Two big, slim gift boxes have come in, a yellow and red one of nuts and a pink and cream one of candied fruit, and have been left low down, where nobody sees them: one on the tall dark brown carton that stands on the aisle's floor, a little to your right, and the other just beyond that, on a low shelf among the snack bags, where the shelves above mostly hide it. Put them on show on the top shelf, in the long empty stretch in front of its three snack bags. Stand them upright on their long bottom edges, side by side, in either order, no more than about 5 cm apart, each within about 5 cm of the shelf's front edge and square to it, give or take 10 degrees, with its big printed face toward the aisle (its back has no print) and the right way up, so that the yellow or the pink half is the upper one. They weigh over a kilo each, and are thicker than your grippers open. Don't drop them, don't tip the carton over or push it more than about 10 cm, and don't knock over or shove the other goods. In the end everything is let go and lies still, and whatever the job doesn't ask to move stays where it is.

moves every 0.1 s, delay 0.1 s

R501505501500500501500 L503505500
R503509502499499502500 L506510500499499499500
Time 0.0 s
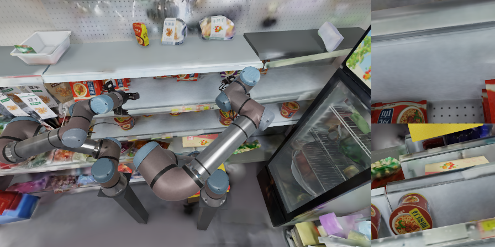C551 R565674431502588547401497510087 L421671448509553585400500510087

R505521505499498504500 L514523500497499498500
R509530508498497505500 L522534500496498497500
R512546511497495508500 L531551500493497496500
R516558514496494509500 L539565500492497495500
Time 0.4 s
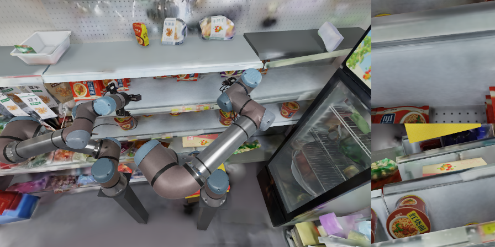C551 R566678432499588547401494508087 L424676448509554584400502509087

R519571516495493511500 L547579500490496494500
R521580517494492512500 L553589500489496493500
R523587517493492512500 L556596500488496492500
R523591516493492512500 L557601499487496491500
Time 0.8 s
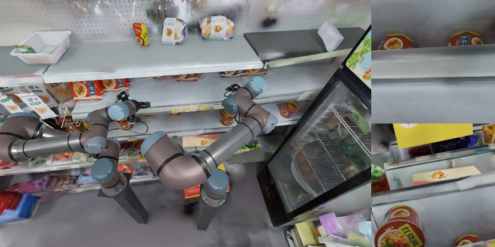C551 R570693436489590543401486503087 L435693447509560579400507506087

R523594515493492512500 L557603499487496490500
R523596514493492512500 L556605498487496489500
R523598512493492512500 L555605497487496489500
R523599510493492512500 L555606497486497489500
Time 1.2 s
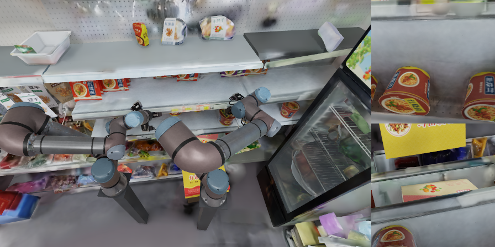C551 R576715439477590537403476497087 L449717447511568573401515501087

R523600508494492512500 L553606496486497489500
R522602506494492512500 L553607495486497488500
R522604503495492513500 L551608494485497488500
R522605501495491514500 L550608493485498487500
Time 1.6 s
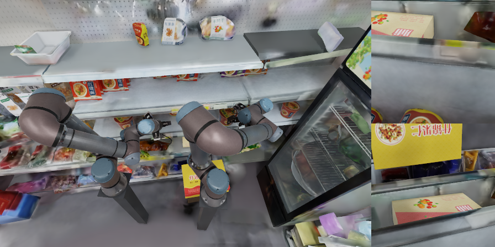C551 R582739441465589530406466492087 L463743445516575565403523496087

R521607499495491514500 L547609492485498487500
R520608497495491514500 L545610491486499487500
R519610497495492514500 L542611491487499486500
R519611497495492514500 L541612491488499486500
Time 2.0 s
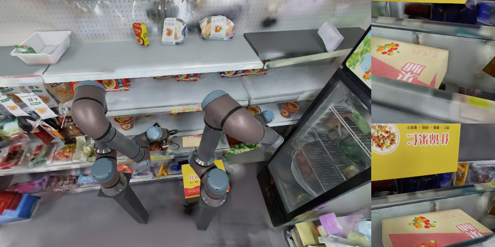C551 R587765441453585524412455487087 L474769443522581555406532491087

R517613497495492513500 L537613491489499485500
R516615497495492513500 L535614491490499484500
R514616497496492512500 L531615490490499483500
R512617497496492512500 L527616490491500482500
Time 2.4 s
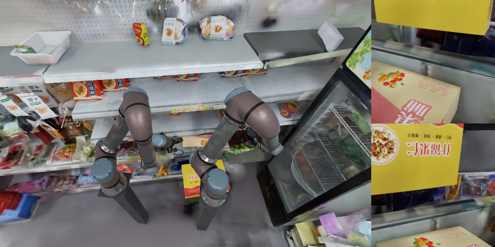C551 R591791441442580517419444483087 L484795440532582547410542487087

R510618498497493511500 L523616490491500480500
R509619498498493511500 L520616489492501479500
R507619498499493510500 L515615489492502477500
R505618498499494510500 L511614489492502476500
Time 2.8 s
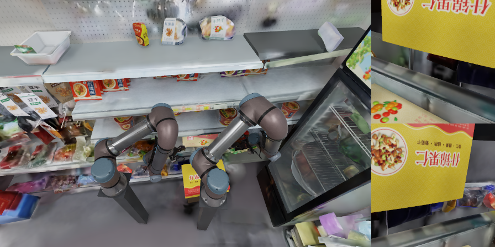C551 R594819440434574511426436480087 L491823438545580540418554483087

R503616498499494509500 L506610488492503475500
R502614498500495508500 L503606488492503475500
R501610499500495507500 L499601488493503475500
R500607498500495506500 L496597488494503475500
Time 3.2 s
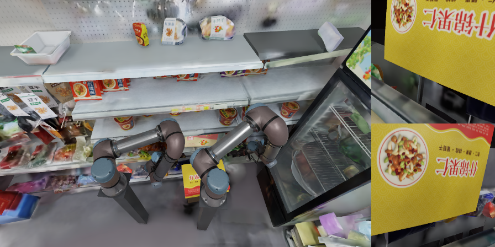C551 R595847440428569507432431476087 L494850435561572533430568480087

R499602498500495506500 L493592488495502476500
R498599498500495505500 L491588488496502477500
R497588498500496505500 L490578489497502479500
R496579499500496504500 L490569490497502481500
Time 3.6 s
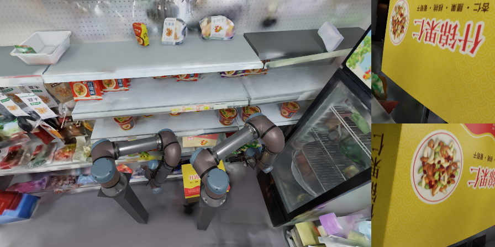C551 R596872440424565505436428474087 L493873433575560528444580477087

R497562499500497503500 L491553492498501485500
R497548499499497502500 L493541494498501488500
R498531499 L495526496499500492500
R498519499 L497516497499500495500
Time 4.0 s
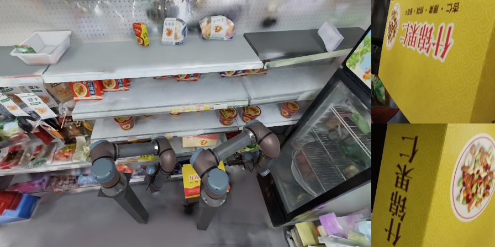C551 R595888440422563503439426472087 L491887431582550526455586475087

R499510499 L498508498
R499505499 L499504499
R499503500
hold
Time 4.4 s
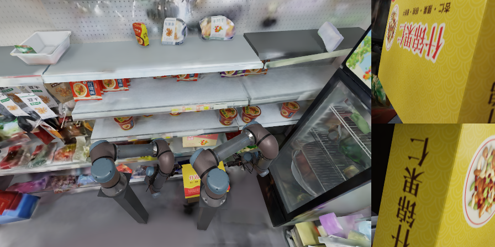C551 R595891439422563502440426472087 L491889430584548526458587475087

hold
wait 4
R497504500 L502504501
R493509500 L505509503
R489514500 L508514504
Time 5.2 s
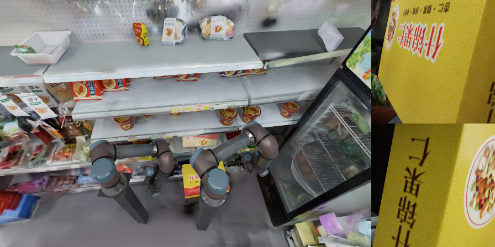C551 R594892439422563501440425472087 L491890430584548526458587475087

R487517500 L511517505
R485519501 L512519505
R484520501 L513520505
R484520501501501500500 L513520505501500501500
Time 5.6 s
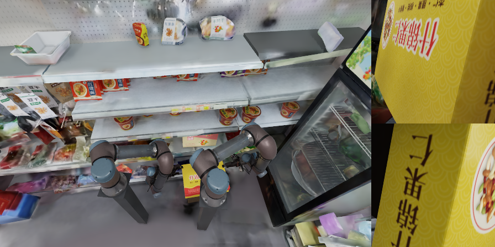C551 R591895439422563501440425472087 L493893431584548526458587475087

R484521501 L513520505
R483516500 L516516504
R481511499 L518511503
R484506499 L515507502
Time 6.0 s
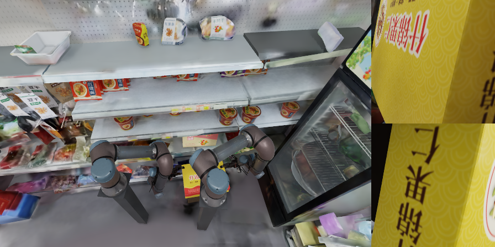C551 R587900440422563502440426472087 L496898433584548526458587475087

R487503499 L512504501
R491501499 L508502501
R494500499 L506501500
R495500499 L505501500
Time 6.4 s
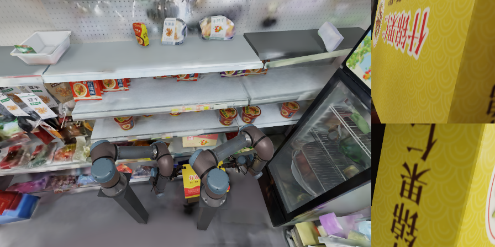C551 R585901440422563502439426471087 L499899433584548526458587475087

R496500499 L505501500
R496500499 L505500500
R495500499 L505500500
R495499499 L505500500
R495499499 L505499500
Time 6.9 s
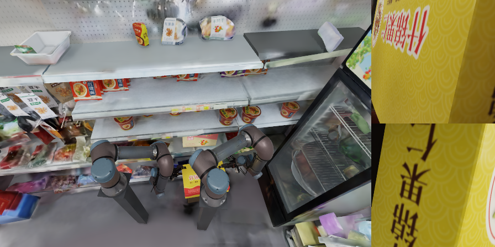C551 R584901440422563502439426471087 L499899433584548526458587475088

R495499499 L506499500
R495499499 L506499500
R495499499 L506499500
R494499498 L506499500
R494499498 L506499500
R494499498 L506499500
R495496497501499501500 L506496498501502499500
R495494495503498502500 L507493497503503499500
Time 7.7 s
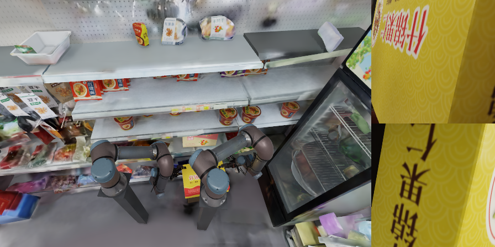C551 R584901440423563503439426471088 L499899433583548527457587475088

R496488491507496502500 L508486493506504499500
R497482488510495503500 L508479489509505499500
R498477483512494503500 L509472485513505499500
R499473481514495504500 L510467483515505499500
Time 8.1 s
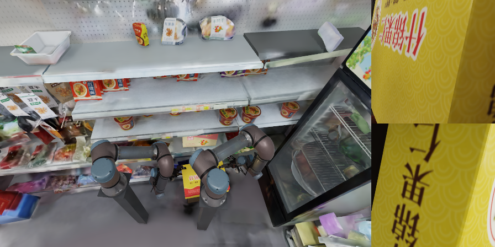C551 R584899439422563504440428466088 L499898432584548526457588479088

R499471478516495504500 L510465480517504500500
R499471477517496504500 L511465479518503501500
R499471476517497504500 L511465478518503501500
R499472476517497504500 L511466477518503501500
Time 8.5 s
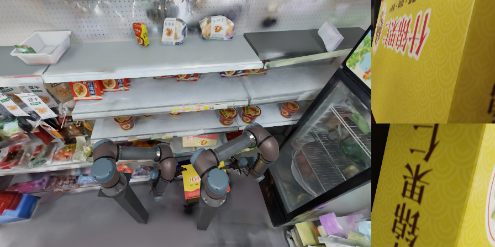C551 R585893434421561509443432454088 L500891427585544529456589492088

R499472475517498503500 L511466477518503502500
R499473475518498503500 L511467476518502502500
R499473475518498503500 L511467476519502502500
R499473476518498503500 L511467476519502502500
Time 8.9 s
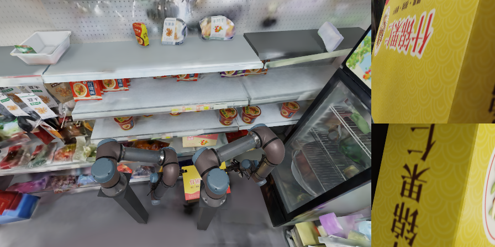C551 R586887429420558516445439443088 L501884421585541534454589507088

R498472476518498503500 L511466476519502502500
R498471476518498503500 L510465476518502502500
R498471476518498503500 L510465476518502502500
R498470475518498503500 L510465475518502502500
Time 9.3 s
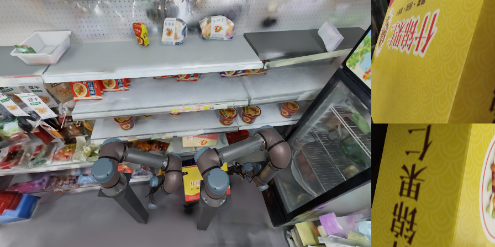C551 R587880424420555523446448434088 L502877416584537539452585521088

R498470475518498503500 L510465475518503502500
R498470475518498503500 L510465474518503502500
R498471475518498503500 L510466474518503502500
R498471475518498503500 L510467473518502502500
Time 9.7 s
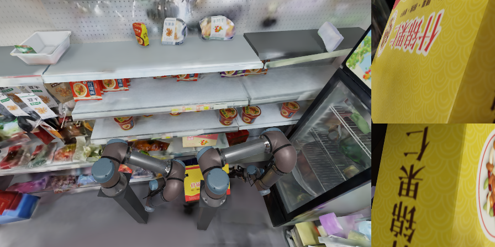C551 R588874418419550530447459426088 L503870410584533543451580535088

R498473475518498503500 L510469473518502502500
R498474475518498502500 L510470473518502503500
R497475477517498502500 L509472475517502503500
R497477479517498502500 L509473476517503503500
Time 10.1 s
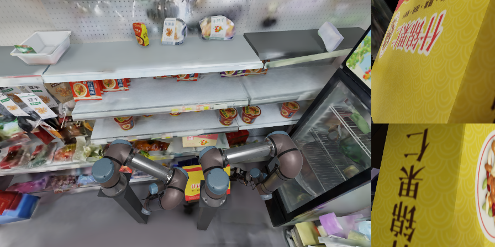C551 R589868413418545536448471419088 L504863405584528546450573547088

R496478483518498502500 L508475480517503503500
R495480486518498502500 L507477483517503503500
R494481490518498502500 L507479486517504504500
R494482494518498502500 L506480488516504504500
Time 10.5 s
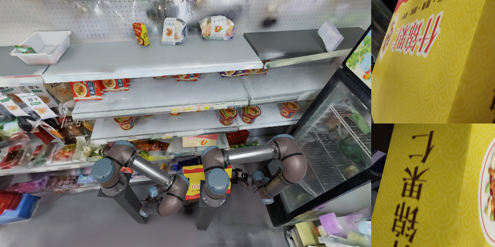C551 R590863409418540542449484415088 L505858400584523548449563558088

R494482496518499502500 L506481489516504505500
R494483497518499502500 L506481490517504505500
R494484498517499502500 L507480489518504505500
R494483498519499502500 L507479489519504506500
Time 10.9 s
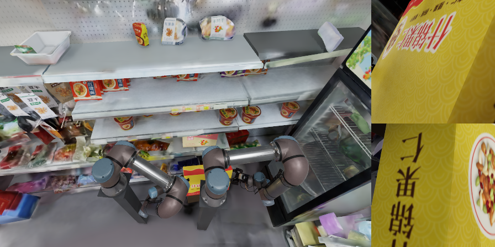C551 R590861408418535545450492414088 L505855399585521549449558564088

R494487498514499502500 L508484491513503504500
R493492498508499502500 L507490493507502502500
R493495498504499502500 L506494494503502501500
R493496498 L505496495
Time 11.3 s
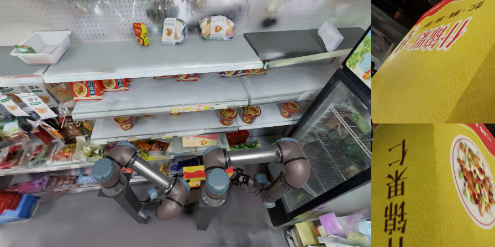C551 R590858408418530549450504413088 L505852398585518550448547572088

R493497499 L505497495
R493498499 L505497495
R494498499 L505498496
R494498499 L504498496
R494498499 L504498496
R494498499 L504498496
R494498499 L504498496
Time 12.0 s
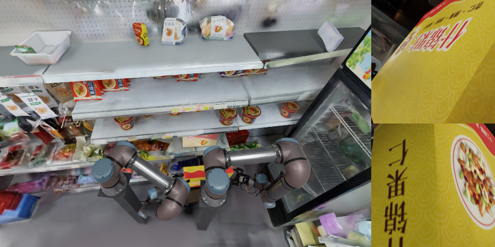C551 R590858408418529549450505413088 L505851398585518549449546572088

R494498499 L504498496
R494498499 L504498497
R494498499 L503498497
R494498499 L503498497
R494498499 L503498497
R494498499 L503498497
R494498499 L504498497
R494498499 L504498497
R494498499 L504498497
R496494501499500502500 L506494499
R499489503498500502500 L509490502
R504478508497501503500 L514479507499502501500
R509468512496501503500 L519470512499503501500
R515453519496502503500 L525456518498504503500
R520441524495502503500 L529444524498505504500
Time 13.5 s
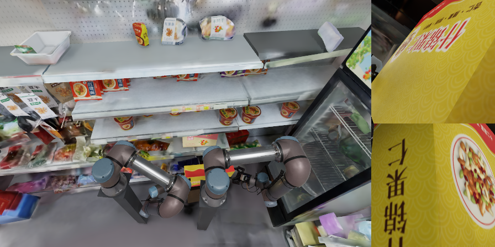C551 R592854409418529549449503414088 L508848399586519548449546573088

R522429528495502502500 L532432528497505505500
R523421530495502502500 L533424531497506505500
R516436524496502502500 L525438525498505504500
R514432524496502502500 L523435525498505504500
